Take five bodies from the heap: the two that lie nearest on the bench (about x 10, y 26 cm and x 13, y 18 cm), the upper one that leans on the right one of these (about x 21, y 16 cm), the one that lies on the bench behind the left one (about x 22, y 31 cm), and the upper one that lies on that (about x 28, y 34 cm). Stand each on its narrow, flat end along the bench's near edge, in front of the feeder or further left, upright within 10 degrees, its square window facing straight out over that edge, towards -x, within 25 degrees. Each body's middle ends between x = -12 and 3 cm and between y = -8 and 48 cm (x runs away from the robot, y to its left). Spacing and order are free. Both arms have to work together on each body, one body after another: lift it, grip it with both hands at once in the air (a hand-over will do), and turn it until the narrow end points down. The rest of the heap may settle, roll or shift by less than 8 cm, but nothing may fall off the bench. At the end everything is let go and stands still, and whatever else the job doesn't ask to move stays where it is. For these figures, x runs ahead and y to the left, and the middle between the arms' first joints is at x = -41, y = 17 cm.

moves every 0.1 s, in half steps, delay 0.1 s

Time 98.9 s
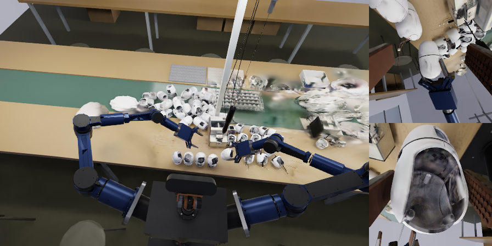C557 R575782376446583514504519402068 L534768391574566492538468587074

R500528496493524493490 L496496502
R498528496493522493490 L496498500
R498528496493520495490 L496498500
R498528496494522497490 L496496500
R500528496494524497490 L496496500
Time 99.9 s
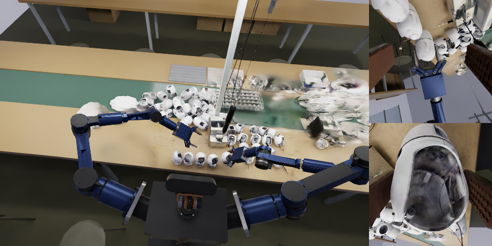C557 R576796376463589527459510410068 L532767391574566492538468587074

R500518496498524500490 L498498500
R498514498498522500490
R498514498498522504490
R498514498499524506490
R502512496498522502490
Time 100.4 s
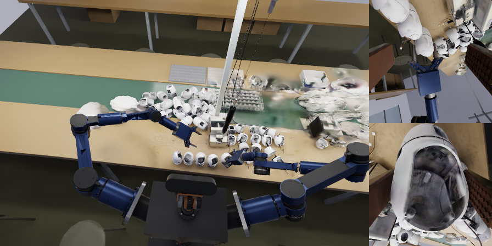C557 R576800376468589533438507422068 L531766391574566492538468587074

R498510496498522504490
R498510498499526508490
R500508498499522508490
R500508496500510504490
R500508498500504502490
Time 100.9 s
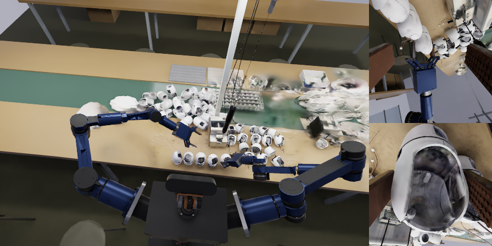C557 R576802376471587539423503436068 L531766391574566492538468587074

R498508498498504502490
R500506500
R500506500500504500490
R500506500
R498504498500502502490
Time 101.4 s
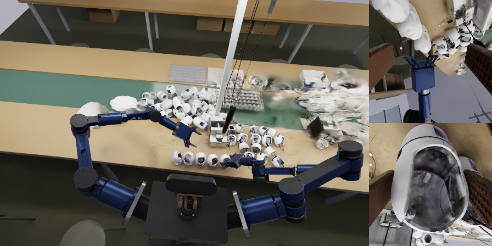C557 R575804376471587539421502439068 L531766391574566492538468587074

R500504498
R502506500500504502490
R500506500
R500506498500502500490
R500504498500504500490
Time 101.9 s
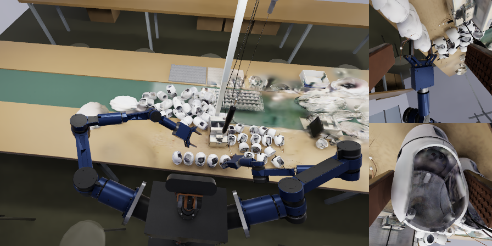C557 R576805376471587541419501441068 L531766391574566492538468587074

R500504500
R498506500498502502490
R498504500
R500502500
hold
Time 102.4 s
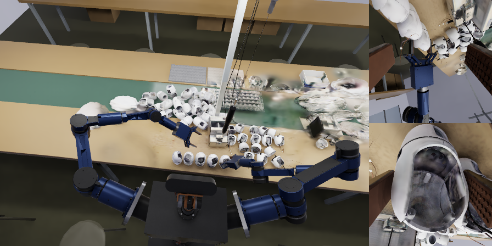C557 R576806376472587541418500443068 L531766391574566492538468587074

hold
hold
R500500500500502500514
R500500500500502500507
R500500498500500500506
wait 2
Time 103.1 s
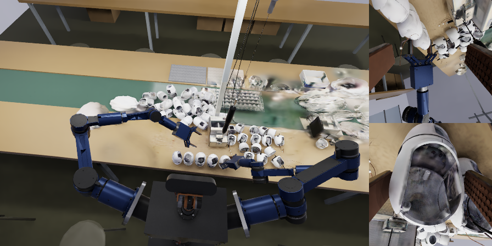C557 R575807376472587541418500443073 L531766391574566492538468587074

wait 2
R504490496
R507480491
R509476489
R509476489
R509476491
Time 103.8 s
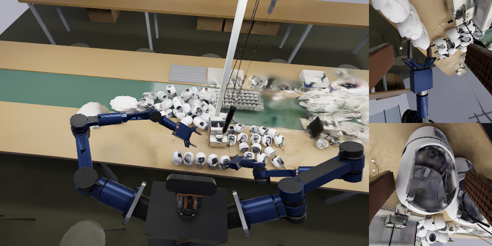C557 R576803373472587541418500443073 L531766391574566492538468587074

R509474491
R509474491
R507480493
R510480495
R512478497
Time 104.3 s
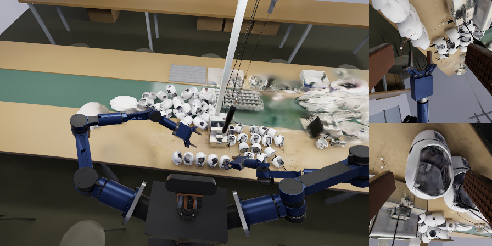C557 R579797371472587541418500443073 L531766391574566492538468587074

R515478505
R517478508
R517478510
R517480512
R517480514
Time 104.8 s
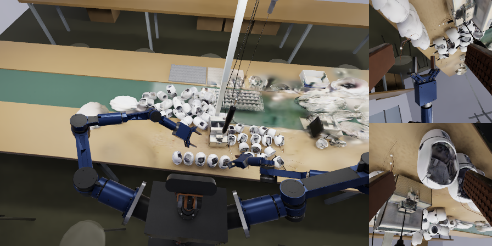C557 R583791372472587540418500443073 L531766391574566492538468587074

R517480512
R515482511
R509490507
R502496504
hold
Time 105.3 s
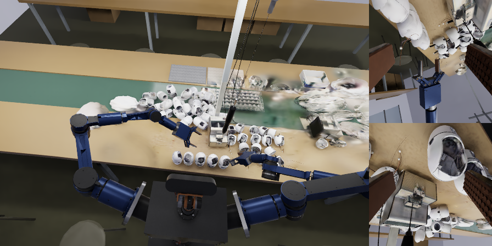C557 R586788374472587541418500443073 L531766391574566492538468587074

hold
hold
hold
hold
hold
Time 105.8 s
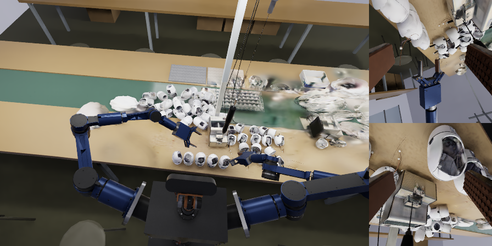C557 R586787374472587541418500443073 L531766391574566492538468587074

hold
hold
hold
hold
hold
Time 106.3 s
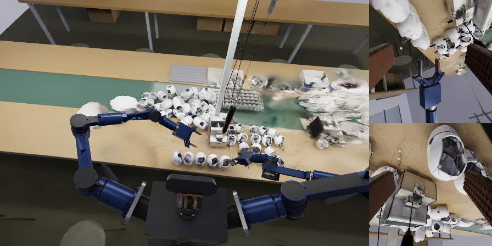C557 R586787374472587541418500443073 L531766391574566492538468587074

hold
hold
hold
hold
hold
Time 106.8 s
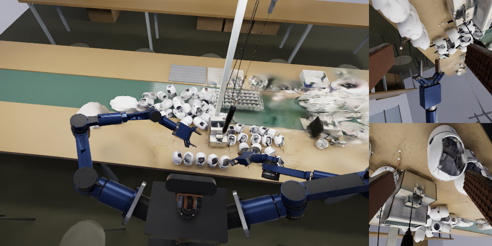C557 R586787374472587541418500443073 L531766391574566492538468587074

done
